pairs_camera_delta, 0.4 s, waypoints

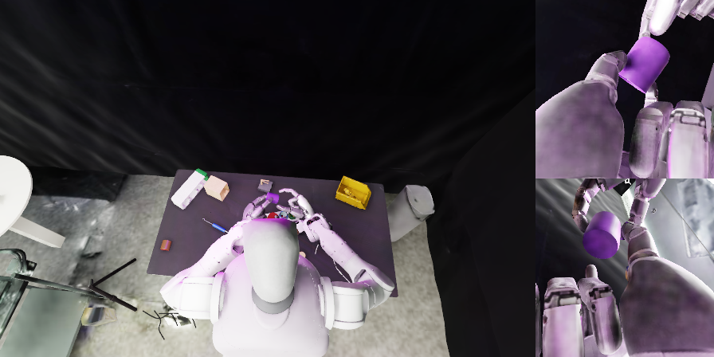R 56 98 1246, -99 -15 3, -15 88 -45, 61, tips -52 -61 200, -50 -134 201, -25 -78 97, -4 -80 91, 14 -84 82. L 11 93 1240, 84 -53 11, -19 -10 98, 40, tips -45 78 194, -46 131 195, -22 83 95, -3 85 90, 15 90 78. Camera 1357, -1 -50 -87

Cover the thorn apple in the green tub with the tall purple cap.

R: position x=-23 y=-3 z=+2 rotation rx=+0.1 ry=+0.0 rz=+0.0 grip=+3 thumb thumb_x=+0 thumb_y=-1 thumb_z=+0 index index_x=+0 index_y=+0 index_z=+0 ring ring_x=+0 ring_y=+0 ring_z=+0 little little_x=+0 little_y=+0 little_z=+0 | L: position x=+0 y=+0 z=+0 rotation rx=+0.0 ry=-0.1 rz=+0.0 grip=-14 thumb thumb_x=+0 thumb_y=-1 thumb_z=+0 index index_x=+0 index_y=+0 index_z=+0
